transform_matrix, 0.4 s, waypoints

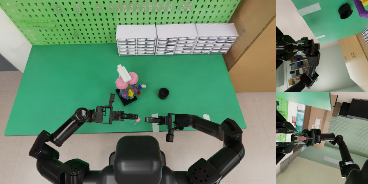R 338 -61 253, -2 96 27, -25 -27 93, 20. L 347 11 277, 3 -97 -26, -26 -26 93, 9. Camera 28 -7 1248, 45 0 -89, 0 -100 0
right matrix: -0.967 -0.254 -0.024 0.338 0.046 -0.266 0.963 -0.061 -0.251 0.930 0.269 0.253; gripper: 0.020
left matrix: 0.966 -0.255 0.029 0.347 -0.039 -0.258 -0.965 0.011 0.254 0.932 -0.259 0.277; gripper: 0.009

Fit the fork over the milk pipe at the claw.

right matrix: -0.966 -0.258 -0.032 0.338 0.040 -0.266 0.963 -0.025 -0.257 0.929 0.267 0.264; gripper: 0.021
left matrix: 0.967 -0.255 0.028 0.347 -0.039 -0.257 -0.966 0.011 0.253 0.932 -0.259 0.277; gripper: 0.000
